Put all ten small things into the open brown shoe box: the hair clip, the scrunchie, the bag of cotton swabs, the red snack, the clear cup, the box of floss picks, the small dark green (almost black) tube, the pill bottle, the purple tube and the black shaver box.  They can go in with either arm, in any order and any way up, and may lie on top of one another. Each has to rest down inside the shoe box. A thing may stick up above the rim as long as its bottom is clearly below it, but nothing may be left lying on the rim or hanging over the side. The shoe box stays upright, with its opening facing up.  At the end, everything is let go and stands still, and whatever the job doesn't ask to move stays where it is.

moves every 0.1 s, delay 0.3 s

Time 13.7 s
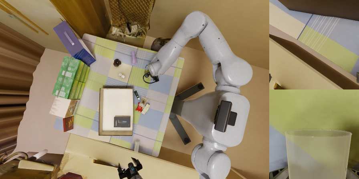C586 R536779297500600500460500592051e576662339 L484731151459587526590534527082e584668112

R497455501499502501490
R497440502498503501490
R493433501498505502490e523462508
R492432500498506502490e521461505
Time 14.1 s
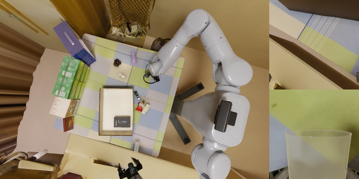C586 R537773296501600500460500592051e578659341 L484731151459587526590534527082e584668112

R483445489499505502490
R473459477499505503490
R464478460499504502490
R456491450498506501490e442480463
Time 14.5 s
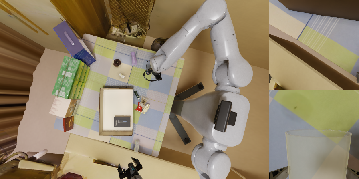C586 R537751295502600497465504594051e586647343 L484731151459587526590534527082e584668112

R456499444498506500490e440487456
R456500444498505500490
R456501442498505500490
R456501442498507500490
